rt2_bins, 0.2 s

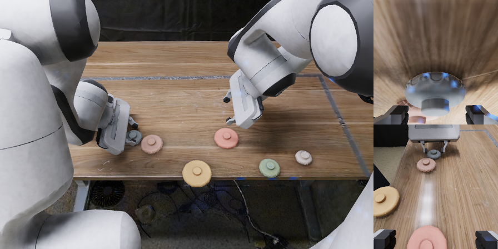R 464 -89 139, 0 57 -82, 100 -1 0, 78. L 455 229 31, 0 -71 -70, 100 -1 1, 58. Camera -98 54 781, 62 -1 -79, -2 -100 0

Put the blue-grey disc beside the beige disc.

0 128 128 128 128 128 128 0 128 128 128 128 128 128 66
